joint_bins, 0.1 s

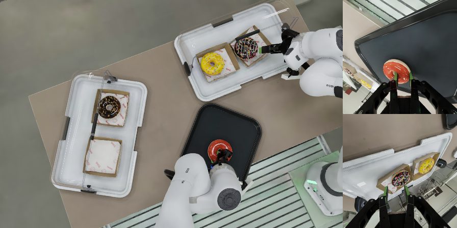R joints 80 -25 -80 -145 -19 165 -152, 557 -345 89, 42 29 -86, 15 91 38, 51. L joints -49 -10 -10 -154 43 162 47, 246 -4 26, 37 -19 -91, -51 78 -37, 35. Camera 221 197 1299, 19 -8 -98, -38 -93 0

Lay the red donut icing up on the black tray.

136 123 119 131 114 127 138 148 128 128 128 128 128 128 128 1
